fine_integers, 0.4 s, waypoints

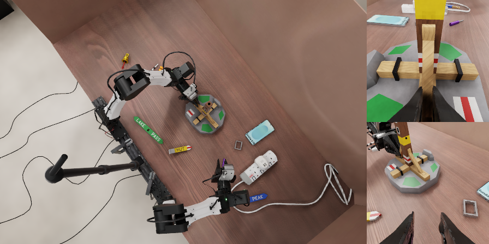R 324 -233 150, 52 75 -41, 80 -60 -7, 24. L 407 61 61, 11 -93 -34, -99 -12 1, 9. Camera 181 -132 1406, 8 12 -99, 81 -58 0
32379,-23296,15012,-20467,-9709,-12747,2393,40703,6098,6135,15640,-13866,10880,921

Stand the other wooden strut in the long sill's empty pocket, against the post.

32375,-23297,15019,-20457,-9707,-12751,2426,41142,5599,6837,15479,-14281,11055,0
